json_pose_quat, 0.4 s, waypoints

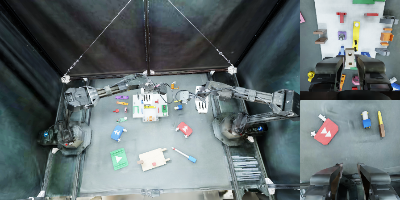R 97 -264 152, 0 0 -100, 99 -12 -1, 26. L 187 24 101, 1 -2 -100, -100 -2 -1, 15. Camera -269 8 1036, 44 -1 -90, -5 -100 -2
{"right": {"position": [0.097, -0.264, 0.152], "rotation": [0.003, -0.750, -0.661, 0.000], "gripper": 0.026}, "left": {"position": [0.187, 0.024, 0.101], "rotation": [0.004, 0.713, -0.702, 0.009], "gripper": 0.015}}

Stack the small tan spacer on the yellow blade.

{"right": {"rotation": [0.004, -0.750, -0.662, 0.000]}, "left": {"position": [0.180, 0.026, 0.079], "rotation": [0.002, 0.709, -0.705, 0.001], "gripper": 0.000}}
